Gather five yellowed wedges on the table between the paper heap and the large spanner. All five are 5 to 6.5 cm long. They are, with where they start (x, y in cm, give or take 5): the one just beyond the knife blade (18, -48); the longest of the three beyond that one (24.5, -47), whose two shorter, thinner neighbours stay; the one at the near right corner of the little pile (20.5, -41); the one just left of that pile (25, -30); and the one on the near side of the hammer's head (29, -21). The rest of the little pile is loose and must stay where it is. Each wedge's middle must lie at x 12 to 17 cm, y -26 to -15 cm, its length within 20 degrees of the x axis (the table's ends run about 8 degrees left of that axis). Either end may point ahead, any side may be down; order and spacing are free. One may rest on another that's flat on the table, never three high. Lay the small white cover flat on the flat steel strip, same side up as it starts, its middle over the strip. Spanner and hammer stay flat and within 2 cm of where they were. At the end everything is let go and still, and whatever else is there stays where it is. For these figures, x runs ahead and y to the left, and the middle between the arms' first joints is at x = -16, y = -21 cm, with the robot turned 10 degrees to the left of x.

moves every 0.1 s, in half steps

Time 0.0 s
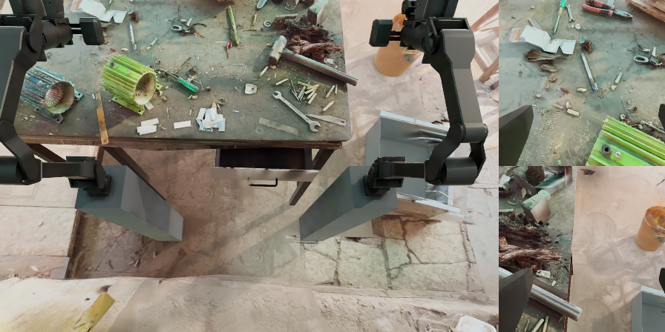C570 R601662409500563578600499501086 L389663409502564577600499498087

R489518498494506503488
R481534497489512504488
R464572493475526509482
R449598491466534513492
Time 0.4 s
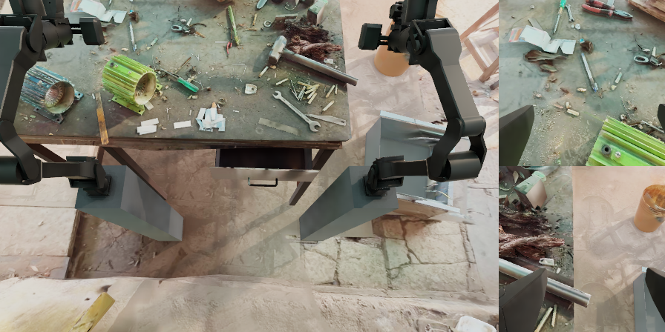C570 R596671408506572569599502489059 L389663409502564577600499498086

R439620487460540516480
R439624487458542516494
R439628487458542514481
R439628487460542514500
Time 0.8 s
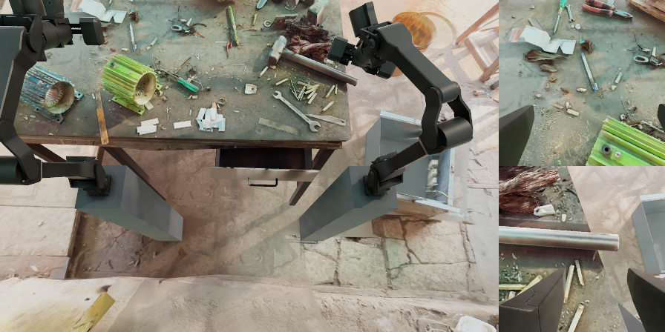C570 R583697404515589542592504460035 L389663409502564577600499498086

R445622490466536513493
R451616491470532512507
R471586495481518508500
R486560499493508503500
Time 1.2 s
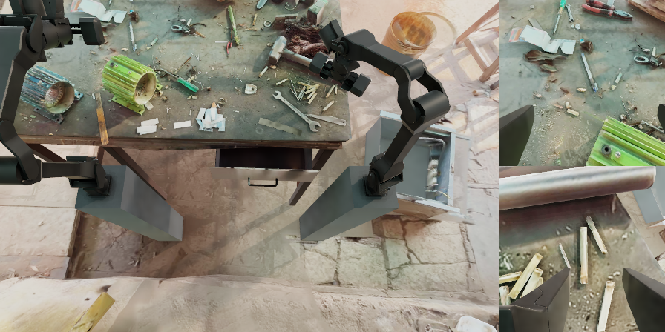C570 R575717402516596523583500444035 L389663409502564577600499498086

R496528501
R498510500
hold
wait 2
R493510497500500502495
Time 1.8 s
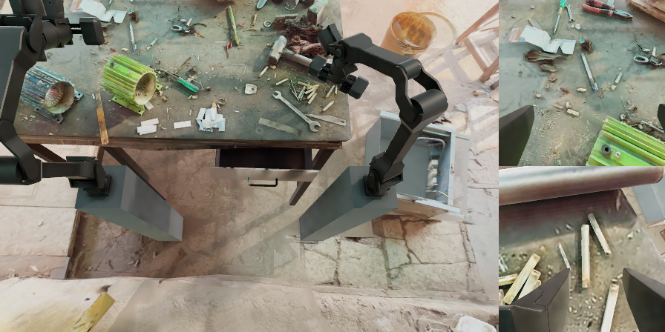C570 R575720402515596523583500444033 L389663409502564577600499498086

R487522494500500502495
R484538491500498500495
R482548489500498500495
R488540492500498500495
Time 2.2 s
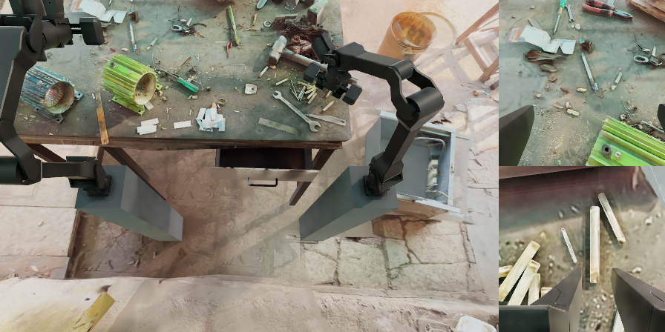C570 R572727400515596523583501445020 L389663409502564577600499498086

R495528497500500500496
R498518500
R498514500
R500506500500500500505
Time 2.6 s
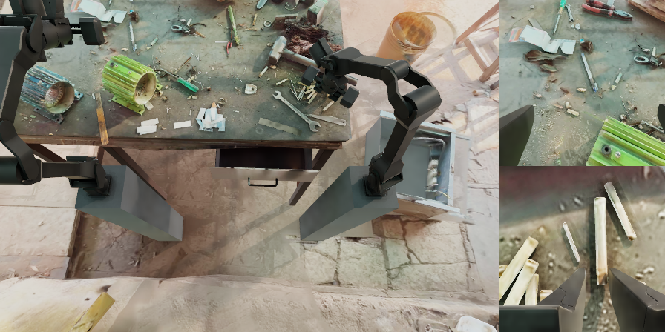C570 R571731400515596523583501445016 L389663409502564577600499498086

R502504498
R500502498500500500495
R500500500500500500495
R500500500500500500495
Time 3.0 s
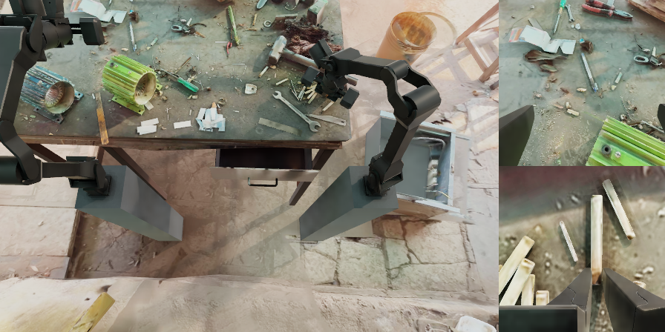C570 R571731400515596523583500445008 L389663409502564577600499498086

hold
hold
hold
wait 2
R498484500500498500495
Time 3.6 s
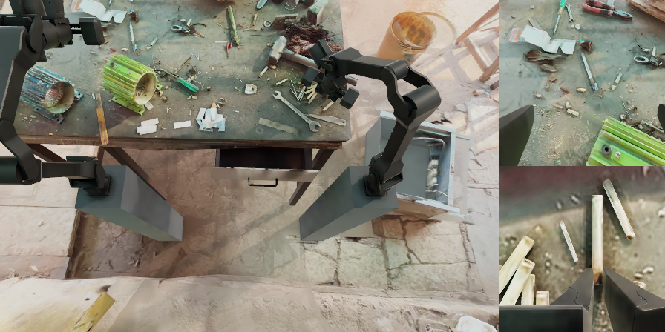C570 R571731400515596523583500445005 L389663409502564577600499498086

R496468499500498500495
R457456490500488500500
R423456480500478500508
R391468472500468500500
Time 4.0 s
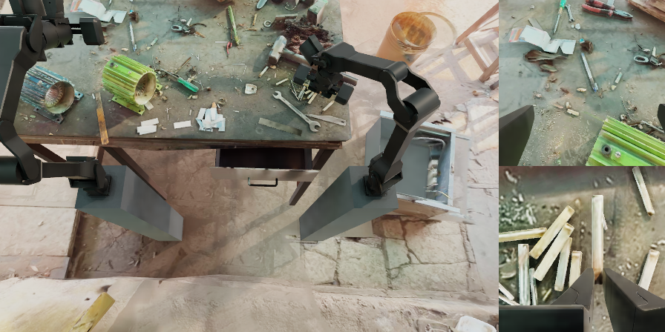C570 R561723397512596525589500454005 L389663409502564577600499498086

R380478470500466500500
R373492465500464500500
R376498466500464502500
R376508466500464500500
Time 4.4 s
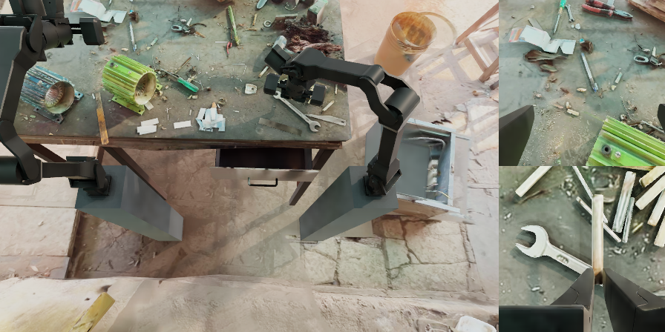C570 R536722391506596527597501477005 L389663409502564577600499498086

R376514466500466500500
R401524474500472500500
R425528480500478500500
R459530489500488500500
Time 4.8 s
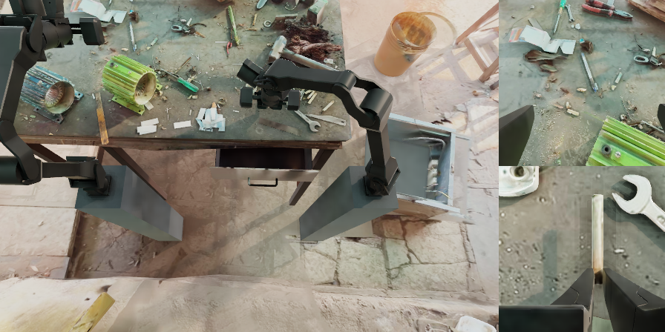C570 R518727386501596527600501495005 L389663409502564577600499498086

R479528496
R494520499
R500514500
R500508500
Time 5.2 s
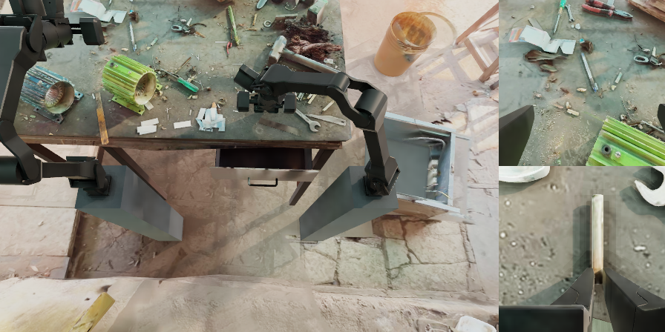C570 R516730385500596527600501496005 L389663409502564577600499498086

hold
hold
hold
hold
R500498500500500500514
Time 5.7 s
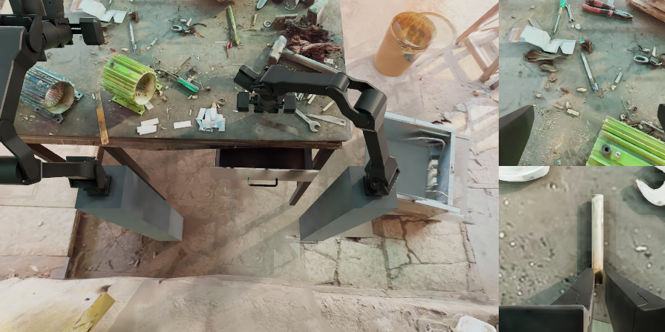C570 R516731385500596527600501496008 L389663409502564577600499498086

R500498498500498500513
R500498500500500500507
hold
hold
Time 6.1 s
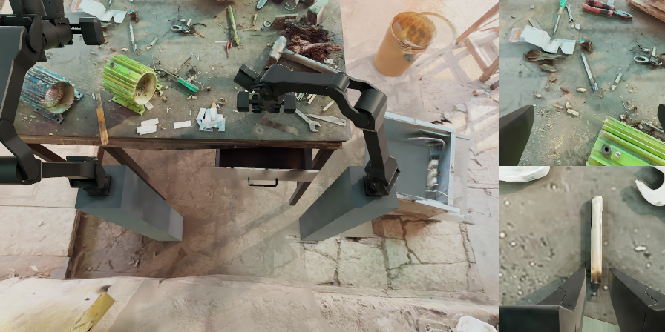C570 R516730385500596527600501496016 L389663409502564577600499498086

hold
hold
R498484502
R496468503
R479452530504504501517
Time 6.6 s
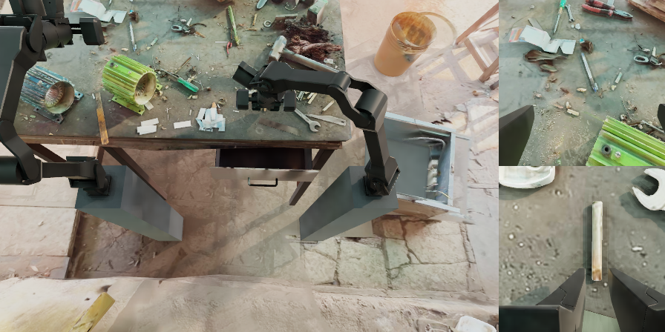C570 R515726386501596527600501496021 L389663409502564577600499498086

R462448558508508500517
R450460579510512500523
R446480581508514499514
R459498561506510499517
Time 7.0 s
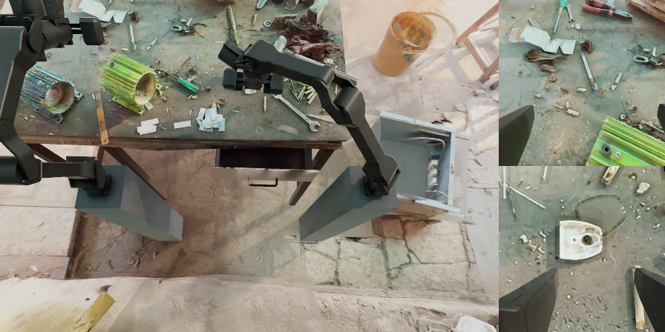C570 R506721401503594533599501489052 L389663409502564577600499498086

R475504539504506499507
R489508516502502500506
R497504505
hold
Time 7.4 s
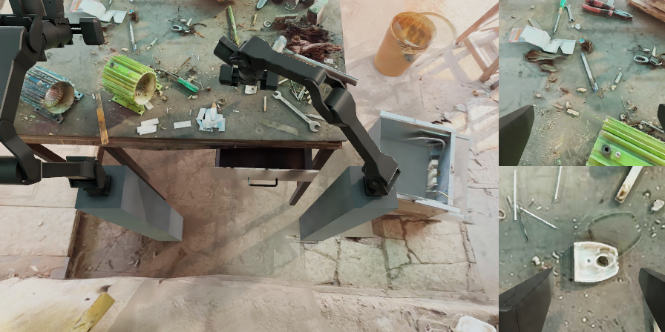C570 R504722404504594534599501487058 L389663409502564577600499498086

hold
hold
R503516506498498500500
R506532511494496499500
R506538511494498499495
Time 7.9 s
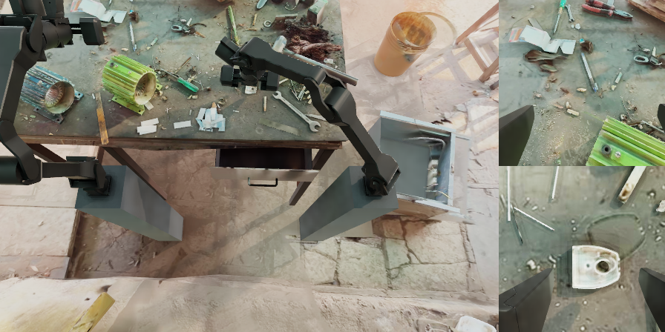C570 R504725406504595532599500488056 L389663409502564577600499498086

R503536507496498501495
R500526502
R500518500
R500508500500500500495
